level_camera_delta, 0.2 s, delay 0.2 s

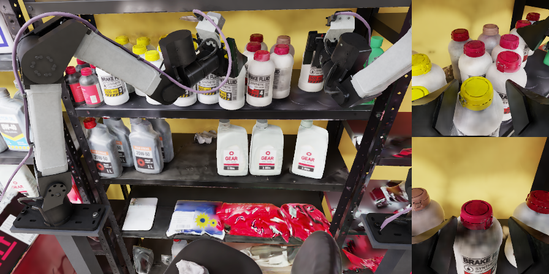R 332 307 851, 10 -26 96, 99 -2 -11, 68. L 65 294 773, 67 -17 72, 73 1 -68, 64. Camera 450, -2 59 80, 100 4 0

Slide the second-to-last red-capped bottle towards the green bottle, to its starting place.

R504494499501501501499 L498506501498499502501
